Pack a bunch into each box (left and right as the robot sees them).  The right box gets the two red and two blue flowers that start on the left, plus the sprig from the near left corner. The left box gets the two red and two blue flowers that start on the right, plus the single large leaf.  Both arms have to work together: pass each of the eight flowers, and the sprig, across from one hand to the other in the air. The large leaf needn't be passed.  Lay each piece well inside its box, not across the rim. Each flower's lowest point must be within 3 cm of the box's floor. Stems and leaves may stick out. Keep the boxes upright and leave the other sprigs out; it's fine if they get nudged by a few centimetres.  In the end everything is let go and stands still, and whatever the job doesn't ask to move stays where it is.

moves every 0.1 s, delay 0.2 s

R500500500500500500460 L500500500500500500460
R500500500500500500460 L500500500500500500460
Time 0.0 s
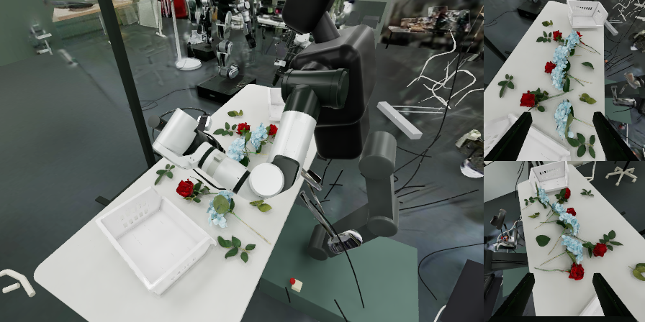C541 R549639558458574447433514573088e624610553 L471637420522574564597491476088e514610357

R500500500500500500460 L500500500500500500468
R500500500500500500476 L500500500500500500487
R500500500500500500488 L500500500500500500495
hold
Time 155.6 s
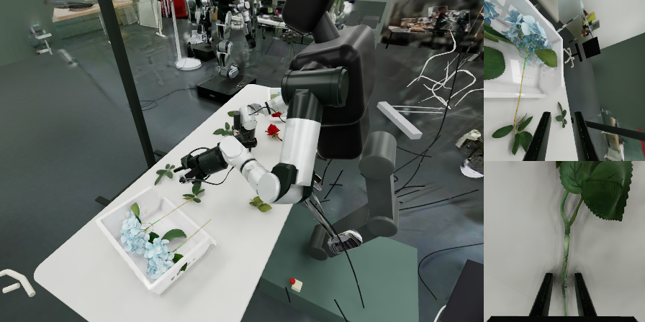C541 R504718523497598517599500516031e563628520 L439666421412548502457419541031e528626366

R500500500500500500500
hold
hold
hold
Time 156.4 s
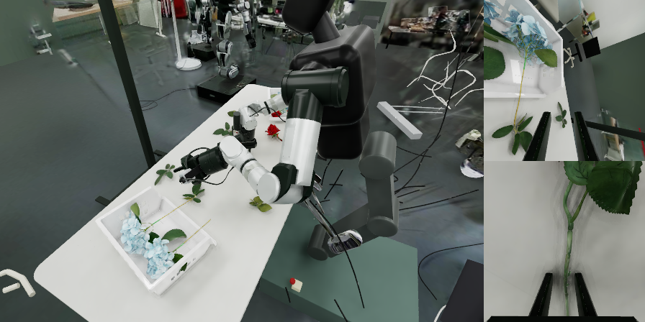C541 R504718522496599516599501516025e562627521 L439666421412548502457419541031e528626366

R500500500500500500495
R500500500500500500495
R500500500500500500495
R500494500
R500488500
R499477501
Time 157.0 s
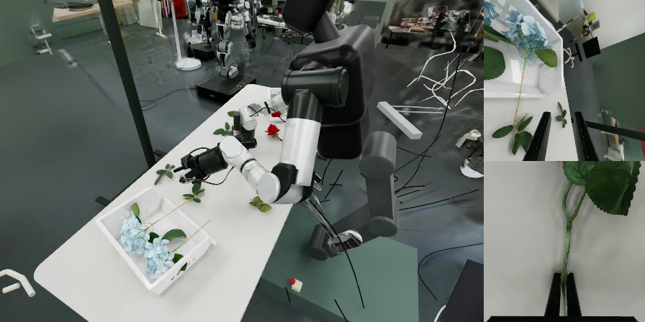C541 R504717522496599516599501517006e562627521 L439666421412548502457419541031e528626366

R500468501
R499469501
R499476501
R499487501e499495510
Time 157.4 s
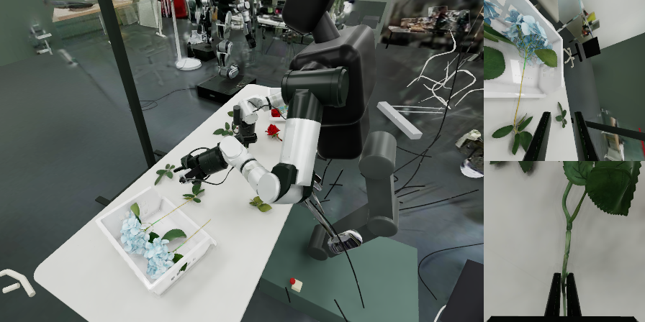C541 R504708521497599517599500517006e565627525 L439666421412548502457419541031e528626366

R499496501e498496506
R498498503
R498498501
R498498501
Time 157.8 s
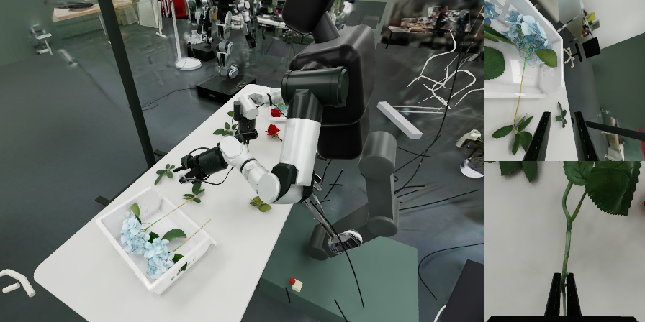C541 R505703522497599516599500516006e566626529 L439666421412548502457419541031e528626366

R498499500
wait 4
R495496498498498501495e500499502
R483485492494492506495e500496507
R468468484489484512495e501493514
R458451479486477518495e502489520
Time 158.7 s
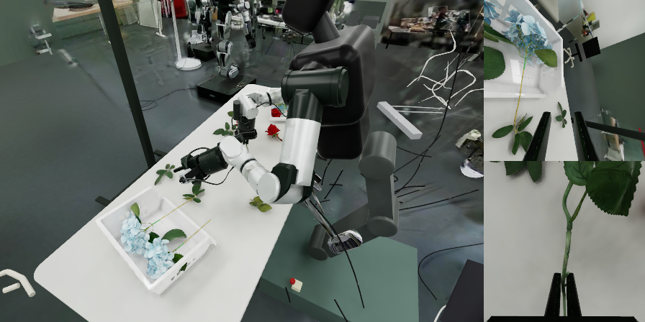C541 R502702521494599514598503520006e565626530 L439666421412548502457419541031e528626366

R454436475486473523495e502486523
R457424474488471526495e502484524
R465419474491472526495e503484523
R476424476494475524495e503485520
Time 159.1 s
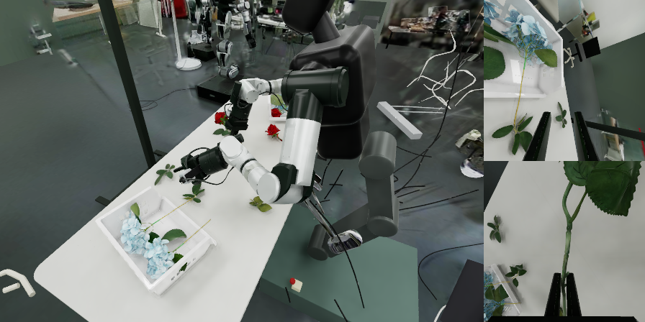C541 R486681510467594487580534550006e566622537 L439666421412548502457419541031e528626366

R486438480496480520495e503488516
R494461489498488513495e503492510
R498484497500496505495e502497505
R500497500
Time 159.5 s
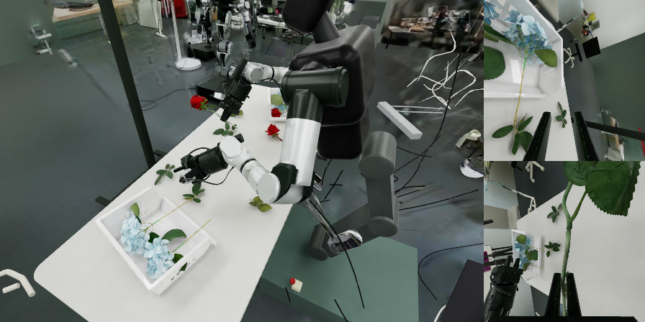C541 R477653500448578465545559567006e567616544 L439666421412548502457419541031e528626366

hold
hold
hold
L501500501499501499500e499500500
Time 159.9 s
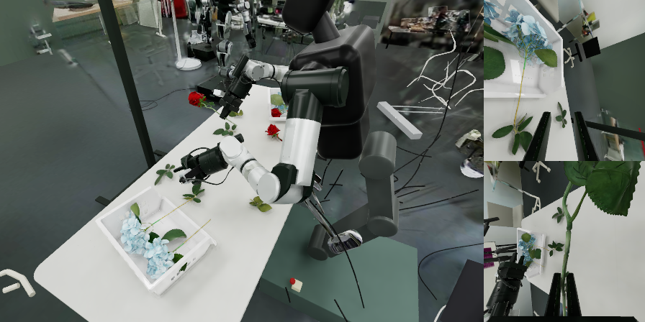C541 R477651500447577464542560568006e567616545 L439666421412548502457419541031e528626366

L502501505499503498500e499500500
L504502511498506498500e499499500
L508504516497510496500e499499499
L511505522496513495500e499499499
L514504525496515495500e499499499
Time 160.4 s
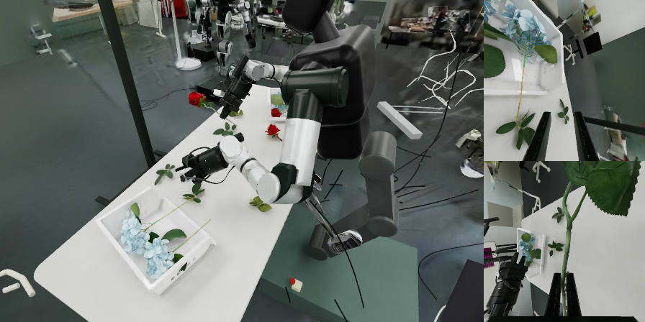C541 R477651500447577464542560568006e567616545 L441668424414551506457422545031e528626366

L517504529496517495500e499499499
L520503533496520495500e499499499
L523501536497522496500e499499498
L525497537498523498500e499498498
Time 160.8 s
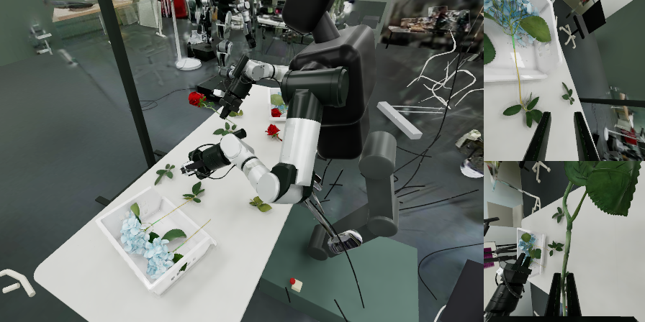C541 R477651500447577464542560568006e567616545 L447670435422558521463428559031e528626366

L528494538498525499500e499498498
L531492538499525500500e499498498
L532489536501525501500e499498498
L533486535502525502500e499498498
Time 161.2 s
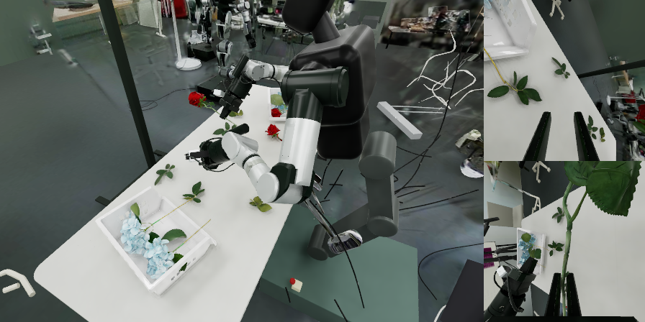C541 R477651500447577464542560568006e567616545 L458668450435561544484432571031e527625366

L533483533502524504500e499498498
L532480531503522505500e499498499
L531478528505521506500e499498498
L529476525506519507500e499498498
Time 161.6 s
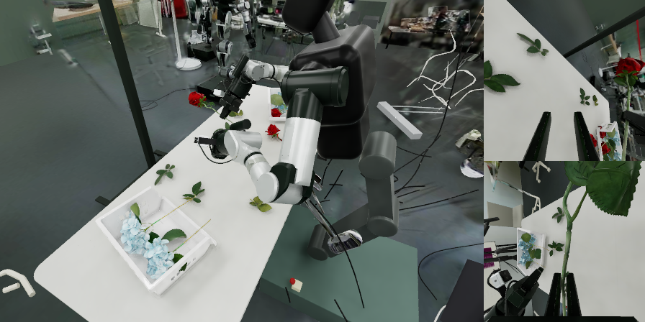C541 R477651500447577464542560568006e567616545 L470664463450559564509431571031e527625365

L527477521506517507500e499498498
L526479518506515506500e499499499
L522480515505513506500e499499499
L518482512505511506500e499499499
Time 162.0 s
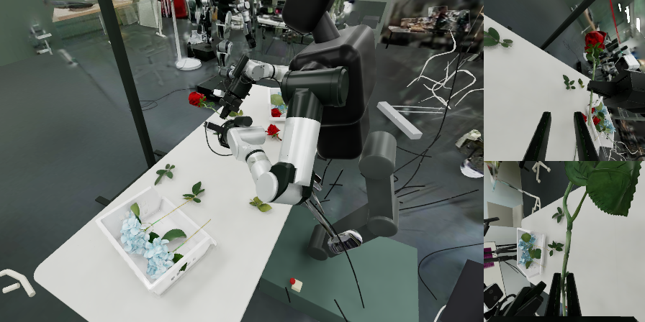C541 R477651500447577464542560568006e567616545 L483653474467548581537427558031e527624364

L514485509504508505500e499499499
L511489506503505503500e499499499
L507493504502503502500e499499499
L503498501e499499500
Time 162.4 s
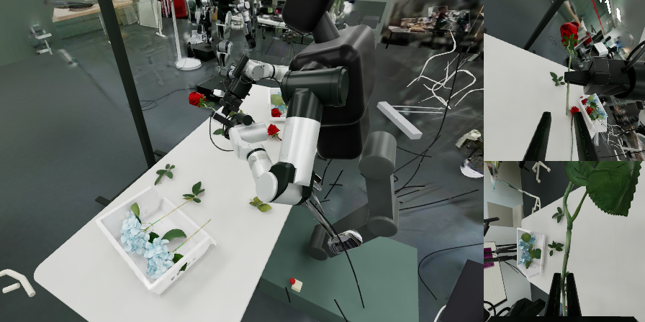C541 R477651500447577464542560568006e567616545 L489647479475540588550427547031e527624364

hold
hold
hold
hold
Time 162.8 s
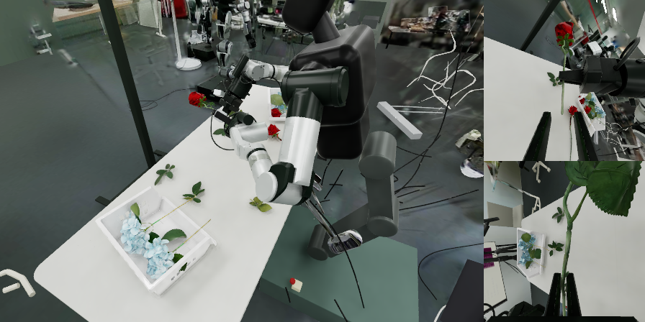C541 R477651500447577464542560568006e567616545 L490645479476539589552428546031e526624365

L497505509e495505508
L489515529e489516529
L485521547501501500500e485523546
L491517543e487518541
L497508522e494508521
L499502506
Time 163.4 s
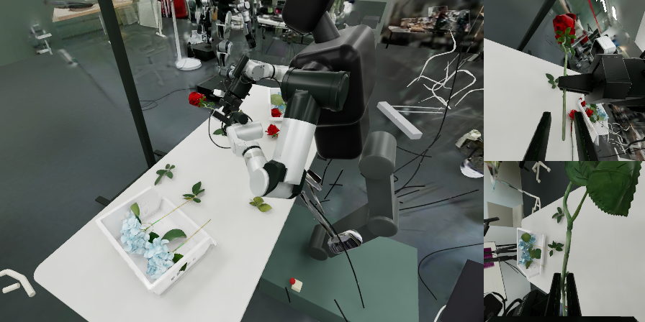C541 R477651500447577464542560568006e567616545 L487651491477538589552427545031e523629374

hold
hold
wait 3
L499500500500500500469
L499500500500500500469
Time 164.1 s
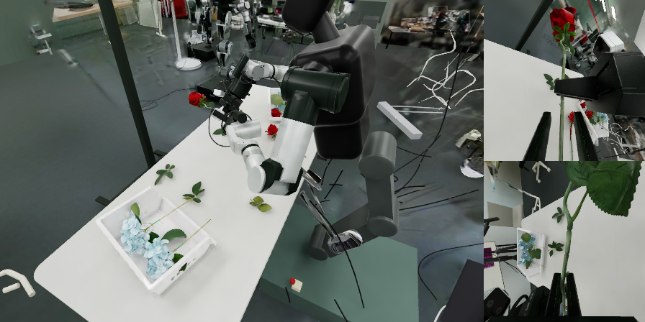C541 R477651500447577464542560568006e567616545 L487652495477538590552427544031e522631379

L500500500500500500482
hold
hold
hold
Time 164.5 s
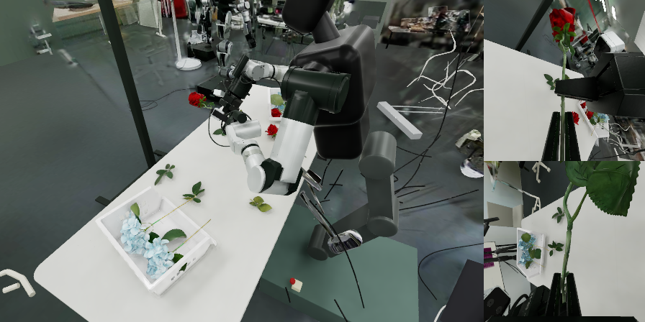C541 R477651500447577464542560568006e567616545 L486652495477538590552427544004e522631379

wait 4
R501498501500500500527
R501497501500500500527
R506487505500500500520
R512477508
R518464514
R522455516
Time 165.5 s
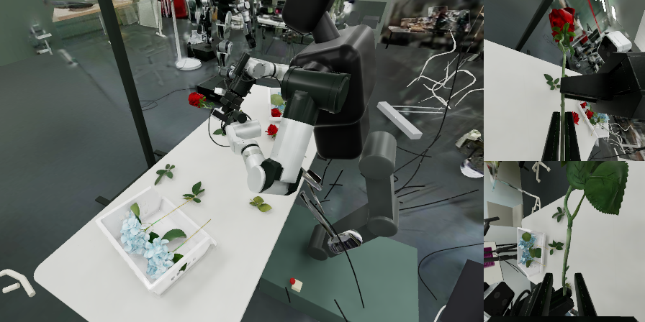C541 R479648501447577464542560568031e568614547 L486652495477538590552427544004e522631379

R513471512
R502490505
hold
hold
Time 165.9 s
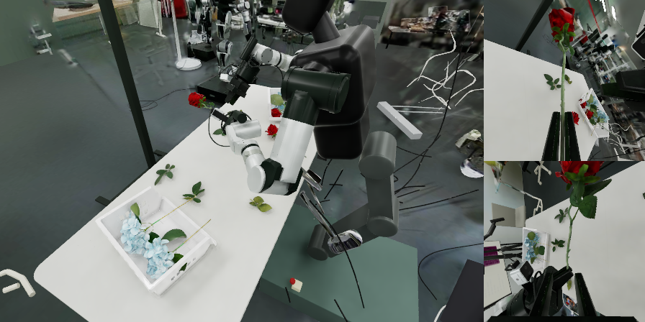C541 R485635506447577465542560568031e571610553 L486652495477538590552427544004e522631379

L496502494499499501497e501499497
L487507479496498502497e506496487
L476513457493496504497e512492475
L469516437490493506497e518486464
L468517422487493508497e522480458
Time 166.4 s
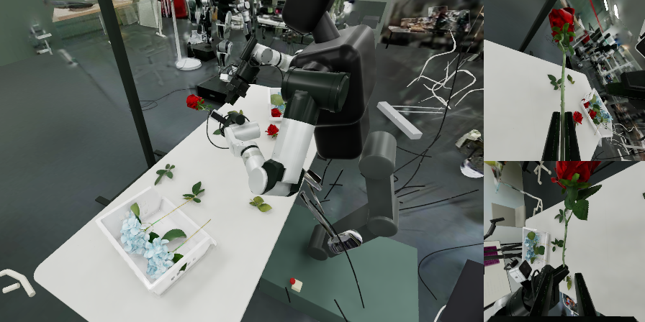C541 R485635506447577465542560568031e571610553 L483654489475541588553430548004e524629375

L471513414485495510497e524474456
L475508411483497511497e524468457
L481502416483499511497e523465461
L487496426484501510497e520464467
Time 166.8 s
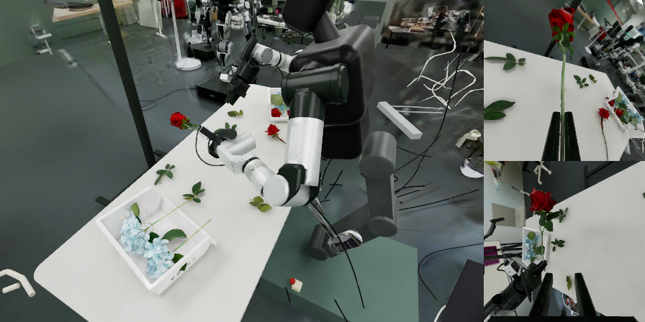C541 R485635506447577465542560568031e571610553 L471660458463552577558448563004e532621359

L493493439485502508497e516467474
L497492456488503506497e511473481
L499494474493502504497e506483489
L499497490497501502497e503493496
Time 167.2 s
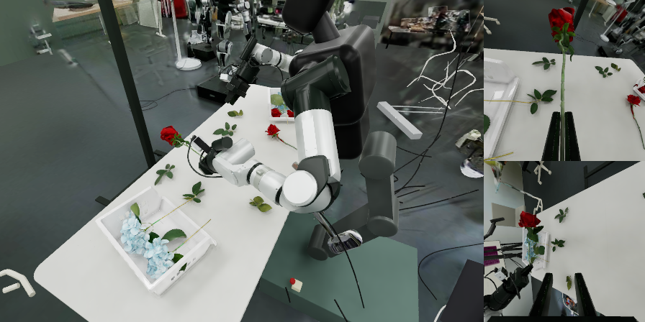C541 R485635506447577465542560568031e571610553 L467658430457563565565471571004e539608347

L500499498
hold
hold
hold
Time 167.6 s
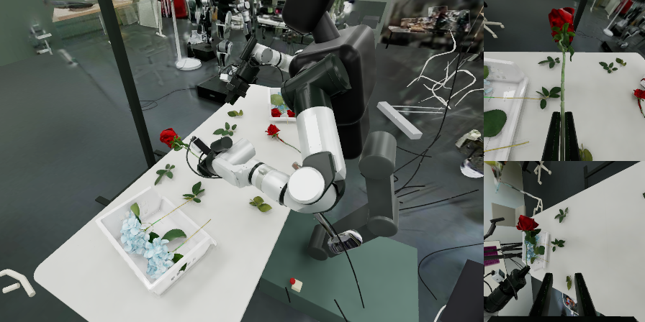C541 R485635506447577465542560568031e571610553 L467657425456564563566476571004e541605345

L499502495499500500497e501499499
L497509480495499500497e504494497
L494518458489499500497e507488494
L493523438485499500497e510483491
L494523424482499500497e511478490
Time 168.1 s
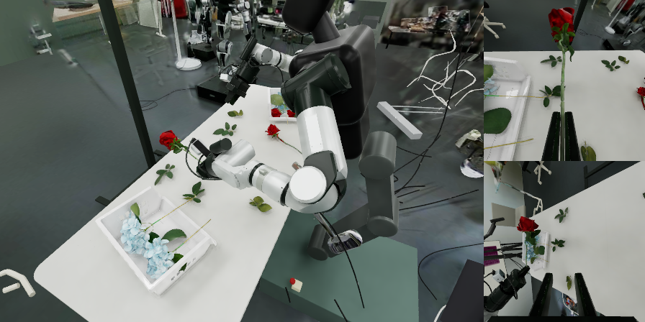C541 R485635506447577465542560568031e571610553 L466659420456567560567480572004e542603344

L497520415480499499497e512475490
L499514412480499499497e511474491
L501508413482500499497e510473492
L504503420483501499497e509475493
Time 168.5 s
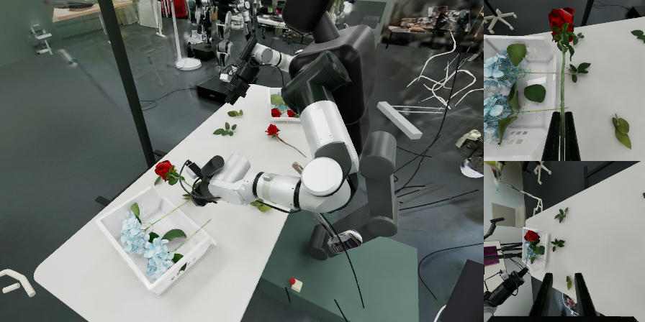C541 R485635506447577465542560568031e571610553 L465667391456580541568499574004e546594340

L504498430485500499497e507478495
L504496447489500499497e505483497
L503497467494500499497e503489498
L502499485e501495499
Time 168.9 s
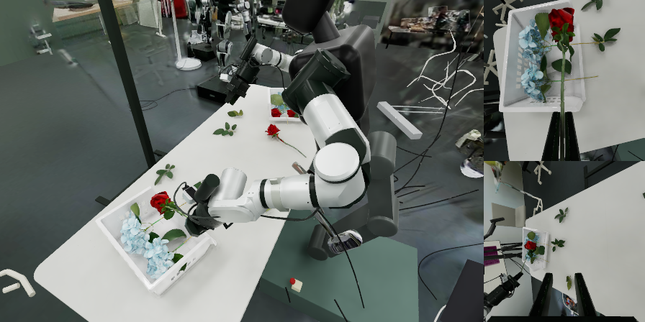C541 R485635506447577465542560568031e571610553 L466667362457587524569515571004e549585338

L500500494
L500501497
L500501497
L500500498
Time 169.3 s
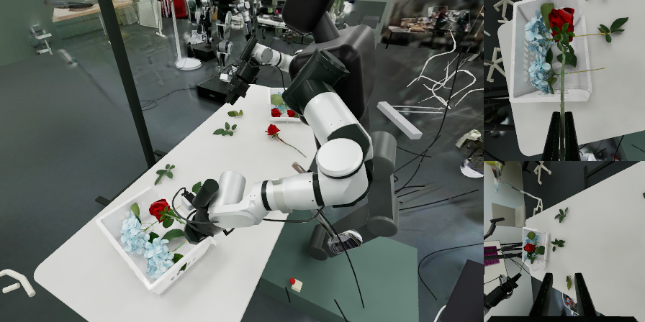C541 R485635506447577465542560568031e571610553 L467667356458588521569516570004e549584337

L500500498
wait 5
L502511502498500498497e496505501
L504533507495500494497e485516503
L505546513493500491497e476524505
L502537512494501493497e479520505
L500516508497502498497e489509503
